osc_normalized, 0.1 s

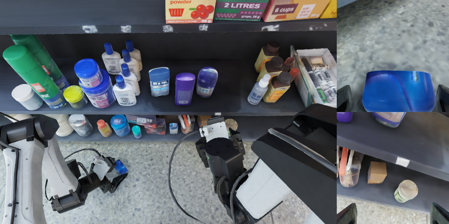R 319 -141 9, 88 -9 -46, 9 -93 37, 71. L 298 199 -245, 60 -63 -49, -72 -70 3, 83. Camera 54 4 554, 53 0 -85, 0 -100 0

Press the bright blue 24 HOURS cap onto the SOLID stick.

[-0.021, -0.050, -0.036, -0.018, 0.051, 0.033, -0.45, -0.003, 0.000, 0.000, -0.006, 0.001, 0.006, 0.14]
